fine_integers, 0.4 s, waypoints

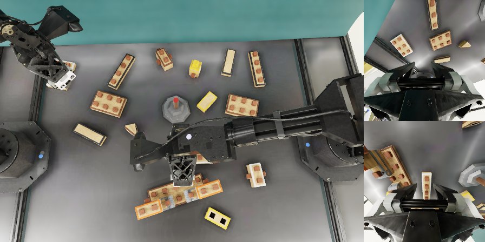R -27 -19 43, -1 -1 -100, 100 -1 -1, 51. L 182 297 146, 2 -1 -100, -65 -76 -1, 50. Camera -120 -7 704, 29 -2 -96, -3 -100 1
-2729,-1929,4285,-22251,-22117,229,5135,18220,29690,14595,-29424,10944,-333,4981

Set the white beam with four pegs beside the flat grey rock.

-2140,-2441,1233,-22244,-22309,214,5018,18231,29699,14613,-29406,10943,-343,4994
